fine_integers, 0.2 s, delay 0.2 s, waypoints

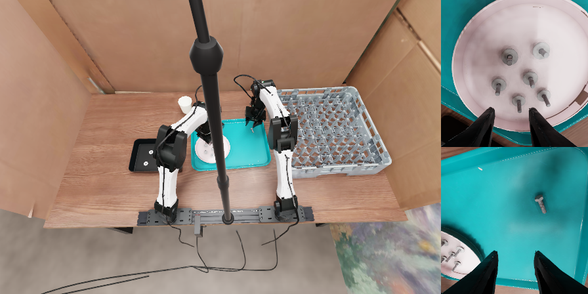R 441 -142 93, -10 22 -97, -16 -97 -20, 33. L 355 78 80, -1 0 -100, -69 -72 1, 31. Camera -187 10 989, 49 0 -87, -2 -100 -2
44077,-14210,9336,-29196,2136,1757,3299,35494,7777,7956,29086,-11701,-154,3099

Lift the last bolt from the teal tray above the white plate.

46344,-15443,8289,-30722,-1288,698,3368,35440,14517,9411,28639,-12578,343,3182
